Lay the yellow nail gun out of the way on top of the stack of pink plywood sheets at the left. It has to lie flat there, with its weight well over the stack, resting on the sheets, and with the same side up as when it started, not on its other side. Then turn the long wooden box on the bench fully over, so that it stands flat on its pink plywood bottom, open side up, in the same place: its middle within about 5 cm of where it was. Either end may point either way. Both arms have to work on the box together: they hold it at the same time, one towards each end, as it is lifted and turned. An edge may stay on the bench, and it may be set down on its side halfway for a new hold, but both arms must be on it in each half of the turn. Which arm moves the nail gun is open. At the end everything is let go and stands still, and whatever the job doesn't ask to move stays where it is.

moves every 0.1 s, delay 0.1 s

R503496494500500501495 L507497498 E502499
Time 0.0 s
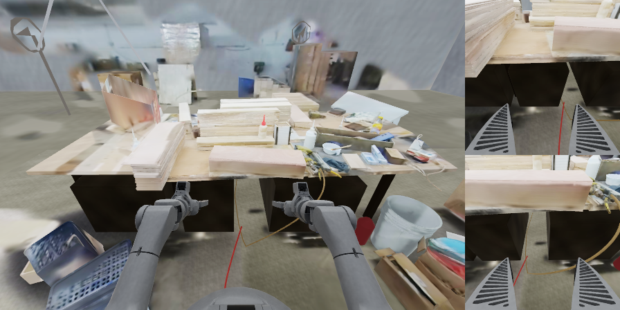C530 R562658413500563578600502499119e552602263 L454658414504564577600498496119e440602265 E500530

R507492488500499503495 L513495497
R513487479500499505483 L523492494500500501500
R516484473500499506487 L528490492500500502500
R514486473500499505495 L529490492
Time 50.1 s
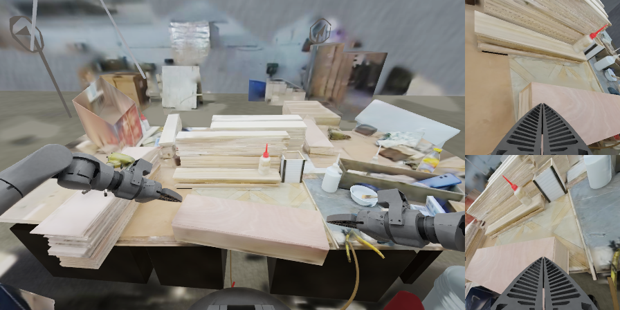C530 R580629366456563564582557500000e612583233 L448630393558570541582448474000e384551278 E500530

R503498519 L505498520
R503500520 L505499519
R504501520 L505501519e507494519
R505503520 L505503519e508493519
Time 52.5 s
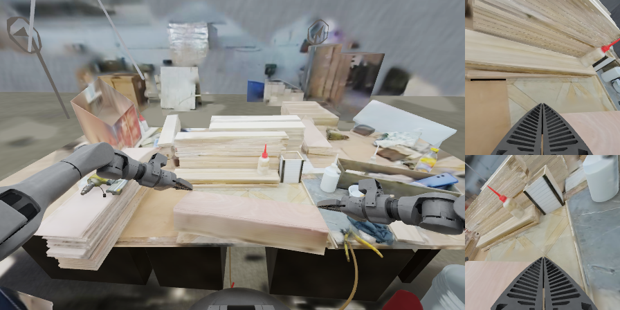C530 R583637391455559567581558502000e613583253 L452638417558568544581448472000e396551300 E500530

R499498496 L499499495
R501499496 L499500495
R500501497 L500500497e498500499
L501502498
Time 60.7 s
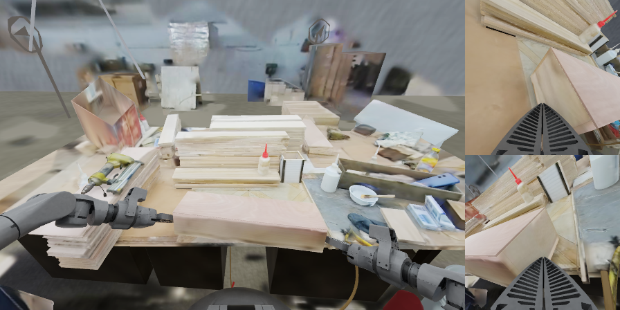C530 R579651364455548576584551518000e603586218 L443653384564564543577444470000e383554274 E500530

R493494501 L511493498499501497500
R493494500 L511493498500501497500
R492494500 L512494499500501497500
R492494501 L512494499500501497500
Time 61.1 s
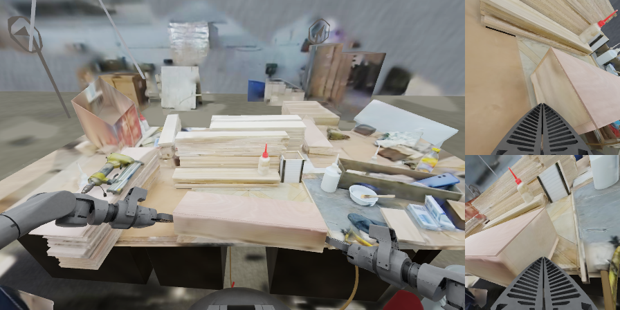C530 R579651364455548576584551518000e603586218 L443653384563565542577444470000e383554274 E500530

R493494501 L511494499500501496500
R493494500 L511494498500501496500
R492494500 L511494498499501497500
R492494501 L511494498499501497500
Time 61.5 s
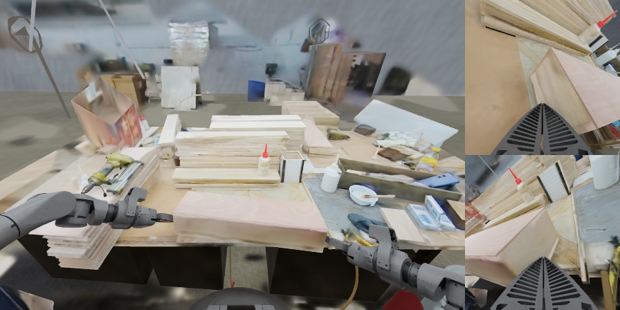C530 R579651364455548576584551518000e603586218 L443653384564564542577444470000e383554274 E500530

R493494501 L512494498500501497500
R493494500 L512494498500501497500
R493494500 L512494498500501497500
R492494501 L511494498500501497500
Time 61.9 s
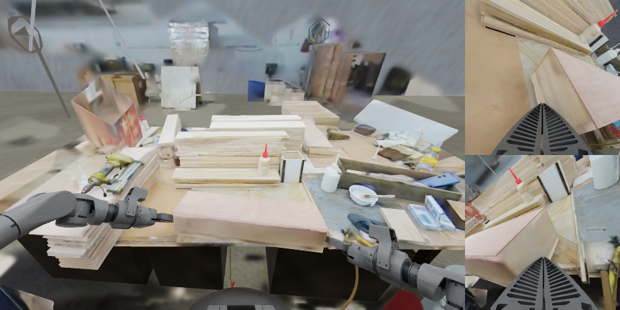C530 R579651364455548576584551518000e603586218 L443653384564565542577444470000e383554274 E500530

R492494501 L511494498500501497500
R492491500 L511491498500501496500
R492489500 L511488498501501496500
R493482500502499502500 L512481498504501496500
R493477500 L512476497507501496500
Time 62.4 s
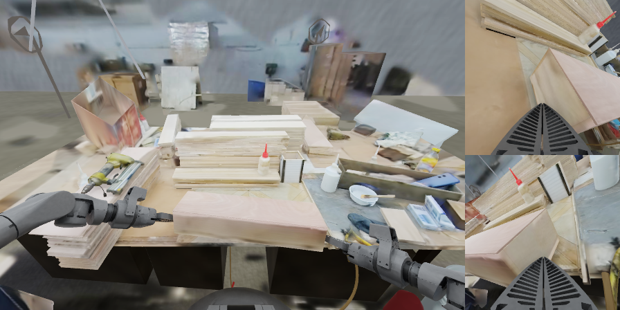C530 R580648364456547576584550518000e604586217 L443649385564562545577445467000e382553271 E500530

R492473499502499502500 L511474495509502495500
R491472498502499502500 L510474493510502495500
R491473498502499502500 L510474493510501496500
R491475497 L510477492508501496500e496498479
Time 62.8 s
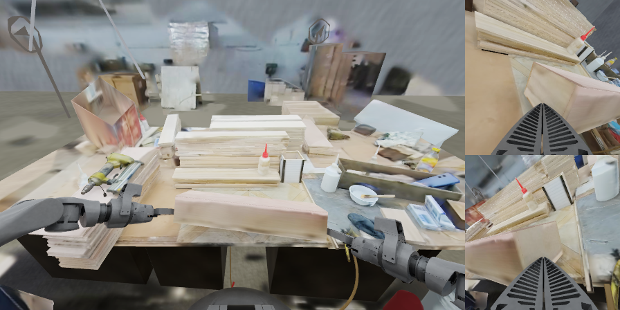C530 R580639364456545578585549519000e605584215 L443640385566554553575448460000e380550266 E500530

R491477497501498502500 L510482491505502496500e497502482
R492480497 L510487489504502497500
R492481498501499502500 L510485491503502497500
R491480498e498500497 L510482493503501497500
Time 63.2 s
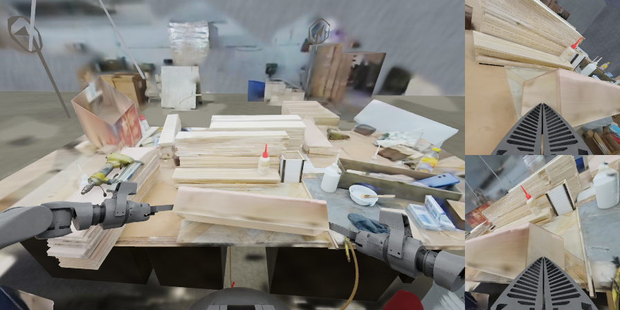C530 R580632364456544578585549520000e606582214 L443633384567548557574450455000e378549260 E500530

R491480498 L510481495501501497500e499502489
R490479498501498502500 L509482494e499505489
R491480498 L510487492499502498500
R491480498 L510488492
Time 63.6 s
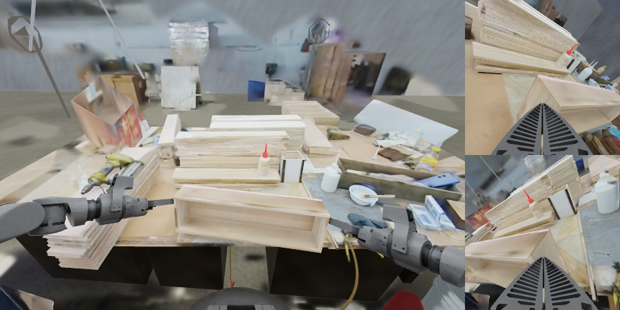C530 R580626363456544579585549520000e606582213 L443627384567547558574450455000e378548257 E500530

R491483498500498503500 L509487494
R490487498500498503500 L509489495499501497500e501507493
R491490499 L509493495499501497500e501510494
R491492499 L510497495499501497500
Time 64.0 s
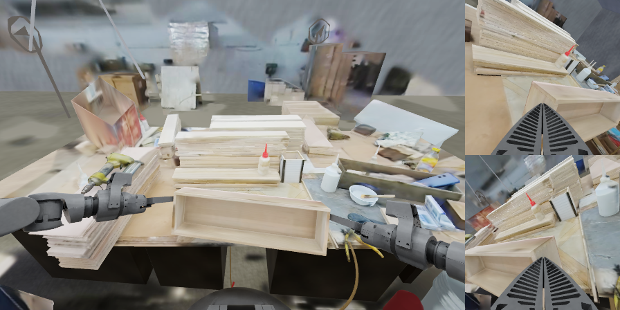C530 R580623363456544578585549520000e606581213 L443624383567547558574450455000e377548255 E500530

R491493499 L510497496
R491493499 L509496497
R491493499 L509496497
R491493499 L509496497
R490493499 L509496496
R490493499 L509496496
R490493499 L509496496
R490493499 L509495497
R490493499 L509495497
R490493499 L509495497
R490493499 L509495497
R491493500499499502500 L509495498498502499500
R491494500497499503500 L509496498496502499500
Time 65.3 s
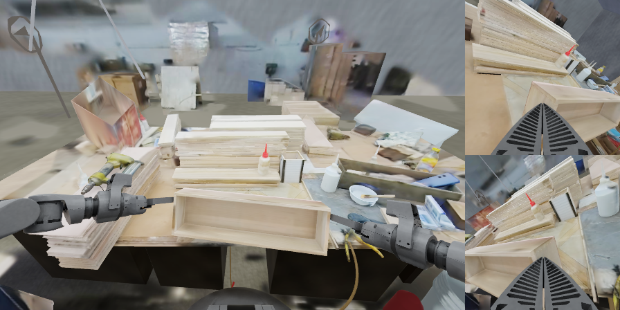C530 R580624363457545578585549519000e607581214 L443625383566548557574450456000e378549256 E500530

R490493502493498503500 L509494500493502499500
R490492504491498504500 L509493502490501499500e502503515
R490492505490497504500 L509490505489501499500e503505519
R492492505490498504500 L511490504489501498500
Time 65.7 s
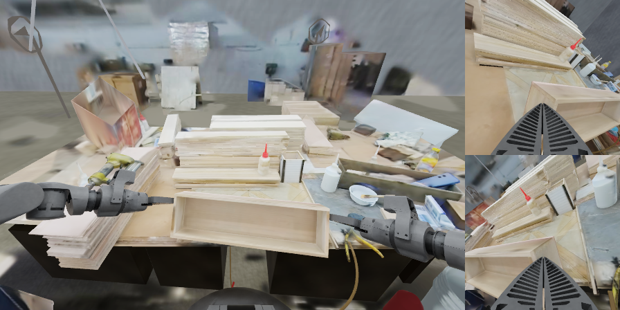C530 R580625364455554571583554511000e612580222 L443626384565558549576446464000e378549262 E500530

R492492507492498503500 L511491505491501498500
R492493508493498503500 L511492507493501498500
R492497510496498503500 L511493510495501498500
R492497512498498502500 L511495511497501497500
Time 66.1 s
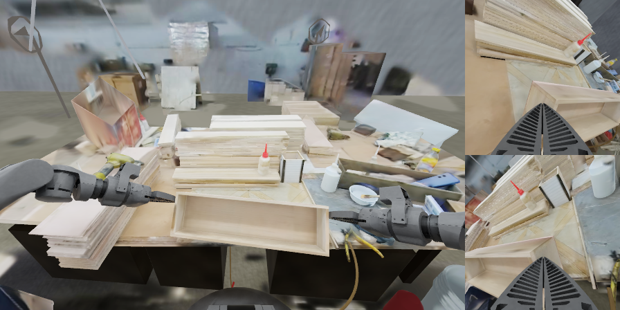C530 R581626368455560566583556506000e616578231 L444627387564563544577444469000e380550269 E500530

R492497514499498502500 L511496513499501497500
R493497515500498502500 L511497514500501497500
R494498516501498503500 L512498515500502497500
R494498517501498503500 L512498516500502497500
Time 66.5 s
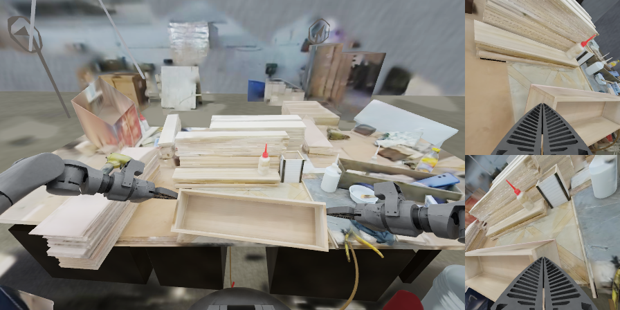C530 R581627373454560565582556506000e617578237 L445629393564563544576443469000e383552275 E500530

R494499519 L512499517
R495499520 L513499517
R496500521 L514500518
R496500521e496505522 L514501519
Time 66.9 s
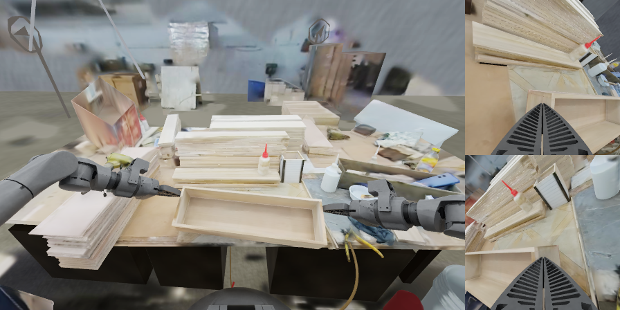C530 R582631380454560565582557506000e617578243 L445632399564564543577443469000e386553283 E500530

R496501521e494506521 L514502519500501497500
R495502521 L513502519
R494503520 L513503518501501497500
R495502519 L513502517501501497500
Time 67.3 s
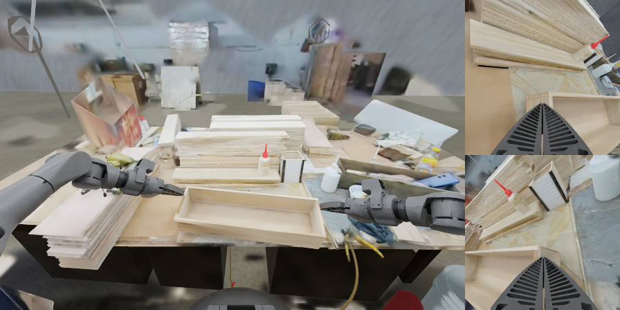C530 R583636386454561564582556506000e616580250 L447637406564564542577443470000e390554290 E500530

R494497513 L512498511501501497500
R494496511 L512497509501501497500
R493500509 L511500507501501497500
R493500508 L511501507500501497500
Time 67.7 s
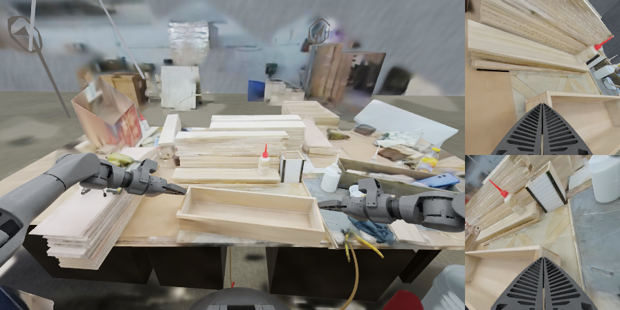C530 R584639390454560565582556506000e615581254 L447640410564563543577443469000e393554294 E500530

R492499507 L511500505
R492498506 L511498504
R492497505 L510498503
R492499503 L510500502
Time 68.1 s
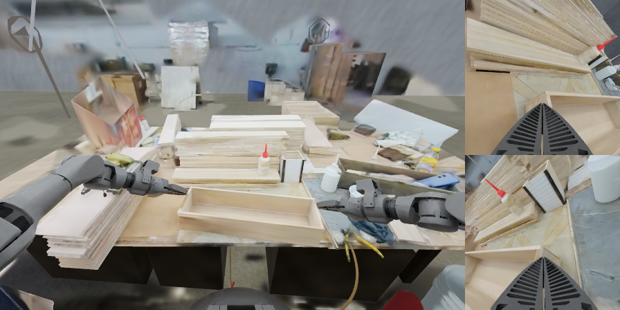C530 R584640392454560565582556507000e614581256 L448642412565563543576443469000e395555297 E500530

R491499501 L510499501
R491500501 L510501500
R491502501 L510502499
R491501500 L510502498
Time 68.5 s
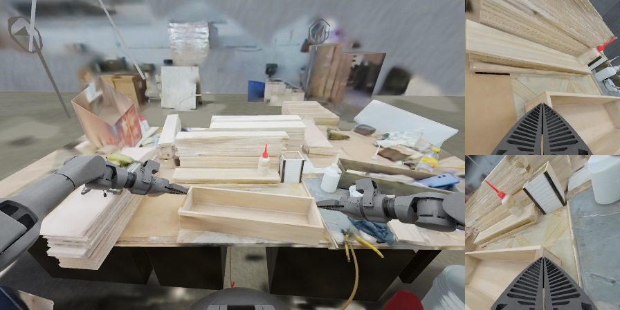C530 R585641394454559566582556507000e613582257 L448642413565562544576443469000e396554298 E500530

R491501498 L509501497
R491500497 L509501497
R491500497 L509501497
R491500498 L509501497
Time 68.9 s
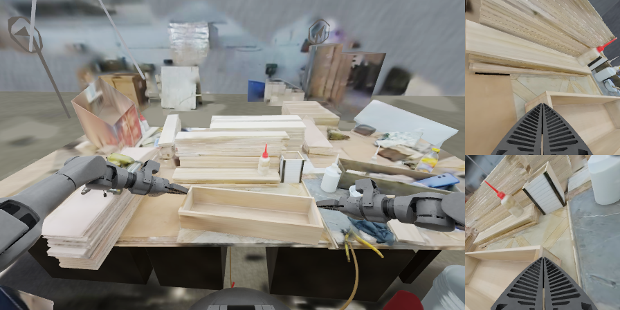C530 R585641394454559566582556507000e613582257 L448642414565562544576443469000e397554298 E500530

R491500498 L509501496
R491500497 L509501496
R491500497 L509501496
R491500497 L509501496
R491500497 L509501496
R491500497 L509501496
R491500497 L509501496
R491500497 L509501496
R494500497 L506501497
R496500496 L503500497
R502496495 L497497497
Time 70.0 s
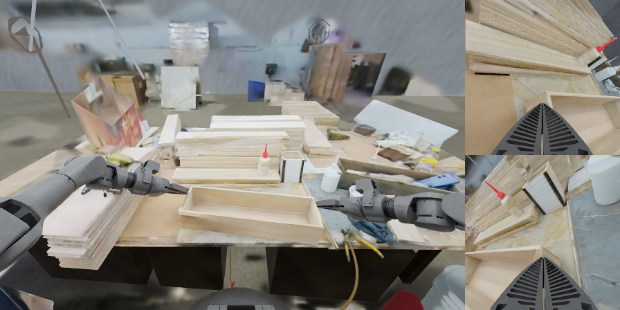C530 R585641394453559566582557508000e614581257 L448642413566562543575442468000e396554298 E500530

R508493493500499501500 L491494498501501499500
R511481491502500500500 L487481496503500499500
R511471489504500499500 L484472494505499500500
R506466482505500499514 L487466485505500499514
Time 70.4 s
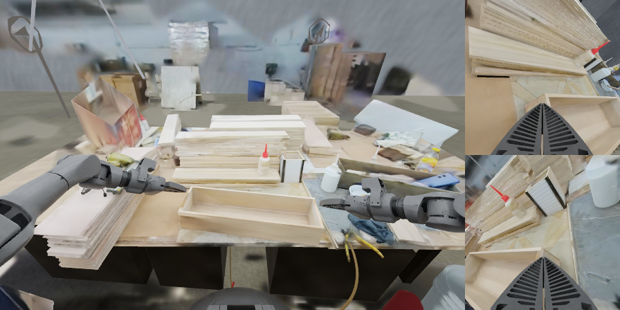C530 R588631390453556568582557511001e617578250 L444632412567558546574443465001e391552292 E500530

R503464477506500499512 L488466477505500499512
R500468469505500499540 L488467471505500500540
R498472464504499500531 L488472466504500501532
R496476463503499500540e495502464 L488476465504500501540
